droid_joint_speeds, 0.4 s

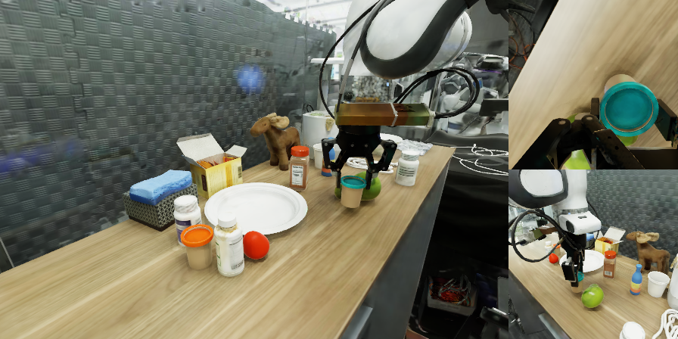R joints -5 0 -3 -136 -2 136 50, 490 -69 61, 0 0 -100, 84 54 0, 50. Camera 299 432 298, 64 -68 -37, -73 -68 -3

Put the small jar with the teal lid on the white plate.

[0.13, 0.38, 0.13, 0.76, 0.01, -0.37, -0.72, 0.88]
